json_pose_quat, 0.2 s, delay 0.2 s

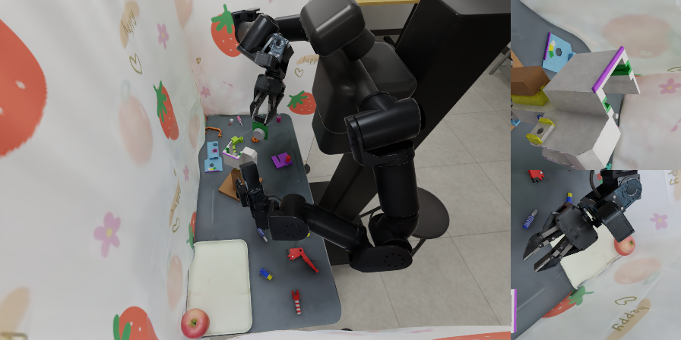R 250 17 424, 37 61 -70, 85 -53 -2, 38. L 322 123 219, 22 -82 -52, -97 -25 0, 24. Camera 323 575 956, -5 -56 -83, -100 10 0
{"right": {"position": [0.250, 0.017, 0.424], "rotation": [0.194, -0.810, -0.443, -0.332], "gripper": 0.038}, "left": {"position": [0.322, 0.123, 0.219], "rotation": [0.297, 0.690, -0.533, 0.388], "gripper": 0.024}}

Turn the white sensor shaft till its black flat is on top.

{"right": {"position": [0.304, 0.014, 0.434], "rotation": [0.187, -0.810, -0.439, -0.341], "gripper": 0.000}, "left": {"position": [0.321, 0.122, 0.219], "rotation": [0.298, 0.690, -0.534, 0.388]}}
